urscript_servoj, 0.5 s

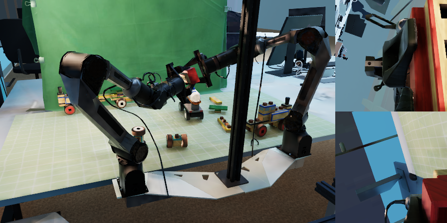R joints 33 80 -54 83 46 1, 230 31 255, 13 92 -36, -27 -32 -91, 52. L joints -58 56 -15 -6 -44 -108, 179 45 265, 58 -81 12, 26 32 91, 52. Camera -689 424 499, 88 -31 -36, -33 -94 0
servoj([0.5723, 1.3906, -0.9428, 1.4435, 0.7970, 0.0149]) # right
rq_move(123) # right
servoj([-1.0178, 0.9783, -0.2655, -0.1088, -0.7674, -1.8844]) # left
rq_move(122) # left

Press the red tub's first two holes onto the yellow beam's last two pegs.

servoj([0.5741, 1.3867, -0.9481, 1.4375, 0.8015, 0.0181]) # right
rq_move(155) # right
servoj([-1.0193, 0.9810, -0.2648, -0.1124, -0.7704, -1.8803]) # left
rq_move(68) # left
